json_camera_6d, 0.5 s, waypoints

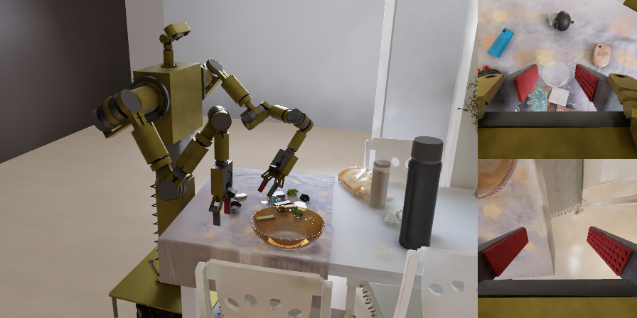R -57 206 1575, 0 94 33, -35 31 -88, 83. L 115 144 2007, -53 84 -8, -56 -28 78, 57. Camera 871, 0 -94 -34
{"right": {"position": [-0.057, 0.206, 1.575], "rotation": [0.937, 0.120, -0.329, -0.350, 0.310, -0.884], "gripper": 0.083}, "left": {"position": [0.115, 0.144, 2.007], "rotation": [-0.639, -0.460, -0.616, -0.555, -0.278, 0.784], "gripper": 0.057}}

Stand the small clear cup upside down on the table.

{"right": {"position": [-0.057, 0.207, 1.575], "rotation": [0.937, 0.120, -0.329, -0.350, 0.311, -0.884], "gripper": 0.083}, "left": {"position": [0.114, 0.149, 2.008], "rotation": [-0.638, -0.456, -0.620, -0.559, -0.280, 0.781], "gripper": 0.058}}
